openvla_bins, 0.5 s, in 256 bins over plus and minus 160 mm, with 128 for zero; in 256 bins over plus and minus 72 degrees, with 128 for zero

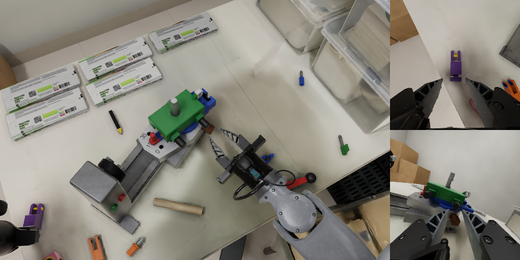R 50 12 785, -66 -68 33, 71 -71 -4, 27. L -382 235 738, -1 19 98, 100 -3 2, 49. Camera 809, 0 -46 -89

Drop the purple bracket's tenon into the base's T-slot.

128 128 128 128 128 128 88 128 133 141 128 128 128 153
